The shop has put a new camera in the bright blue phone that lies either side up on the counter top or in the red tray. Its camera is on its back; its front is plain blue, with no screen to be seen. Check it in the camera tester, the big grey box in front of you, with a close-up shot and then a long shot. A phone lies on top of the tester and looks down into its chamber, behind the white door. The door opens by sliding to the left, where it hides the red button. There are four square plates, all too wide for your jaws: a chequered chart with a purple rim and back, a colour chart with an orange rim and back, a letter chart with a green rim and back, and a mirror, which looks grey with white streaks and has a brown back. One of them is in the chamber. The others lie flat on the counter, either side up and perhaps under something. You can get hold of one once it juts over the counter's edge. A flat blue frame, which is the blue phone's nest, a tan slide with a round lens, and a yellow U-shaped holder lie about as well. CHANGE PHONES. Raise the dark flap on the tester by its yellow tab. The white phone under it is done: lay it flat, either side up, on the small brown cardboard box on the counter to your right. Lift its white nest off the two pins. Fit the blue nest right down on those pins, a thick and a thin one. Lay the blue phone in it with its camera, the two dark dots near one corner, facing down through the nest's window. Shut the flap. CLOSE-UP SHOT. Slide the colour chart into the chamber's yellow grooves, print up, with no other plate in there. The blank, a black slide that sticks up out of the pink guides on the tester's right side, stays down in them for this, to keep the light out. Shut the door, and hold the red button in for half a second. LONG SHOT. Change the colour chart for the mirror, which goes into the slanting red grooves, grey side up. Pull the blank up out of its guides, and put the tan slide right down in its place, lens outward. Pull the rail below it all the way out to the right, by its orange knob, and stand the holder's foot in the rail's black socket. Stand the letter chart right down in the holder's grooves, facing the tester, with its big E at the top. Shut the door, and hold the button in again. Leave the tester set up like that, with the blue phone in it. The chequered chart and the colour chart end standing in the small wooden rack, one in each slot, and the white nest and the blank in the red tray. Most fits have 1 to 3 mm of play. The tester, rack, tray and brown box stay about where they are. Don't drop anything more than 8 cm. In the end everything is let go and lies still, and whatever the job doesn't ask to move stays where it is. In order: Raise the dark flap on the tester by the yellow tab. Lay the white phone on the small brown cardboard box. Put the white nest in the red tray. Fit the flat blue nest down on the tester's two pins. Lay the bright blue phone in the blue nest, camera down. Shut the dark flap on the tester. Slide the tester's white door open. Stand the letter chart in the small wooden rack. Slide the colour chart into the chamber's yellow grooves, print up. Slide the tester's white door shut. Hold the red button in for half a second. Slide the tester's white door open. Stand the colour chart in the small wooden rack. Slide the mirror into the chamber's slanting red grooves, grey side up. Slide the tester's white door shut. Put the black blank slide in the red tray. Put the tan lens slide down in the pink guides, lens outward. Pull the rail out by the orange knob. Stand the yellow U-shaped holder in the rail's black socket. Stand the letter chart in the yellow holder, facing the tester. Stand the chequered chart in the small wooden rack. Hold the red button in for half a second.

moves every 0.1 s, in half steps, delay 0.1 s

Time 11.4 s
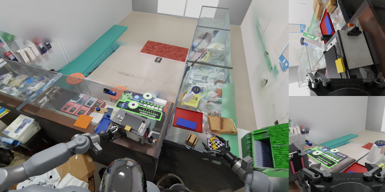C548 R596713359458526587590502543103e597731219 L466740384567550555461586468071e349674286

L509508511500500500481
L508508513500498500478
L510508513500498500487
L514510516500500500476
L517514520500500500482
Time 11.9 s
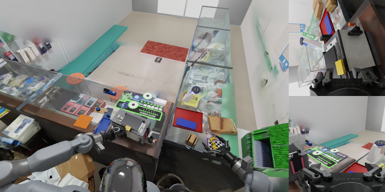C548 R596713359458526587590502543103e597731219 L469742387567550554461586468039e352669293

L517516522498498500486
L517516520498498500495
L510492515499500504500
L503472510497500506500
L504448514497500506500
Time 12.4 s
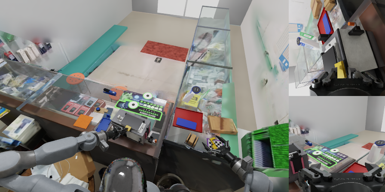C548 R596713359458526587590502543103e597731219 L472743390566553553459584465026e357663300

L506442515493500509500
L510426529494500513494
L513416541492500515494
L517414556492498515500
L521416568492498515500
